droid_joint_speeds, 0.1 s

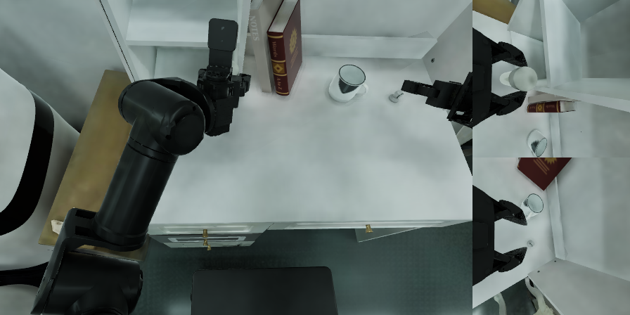R joints -26 -46 19 -101 -83 47 -49, 597 -350 166, 72 -14 -68, -19 -98 1, 61. L joints -27 27 -17 -110 65 62 42, 602 163 194, 80 -12 -59, -15 -99 0, 60. Camera 151 186 719, 40 -7 -91, -3 -100 6

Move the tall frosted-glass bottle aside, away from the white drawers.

[0.00, 0.00, 0.00, 0.00, 0.00, 0.00, 0.00, 0.33, 0.01, 0.04, 0.01, 0.07, -0.13, -0.15, -0.09, 0.49]
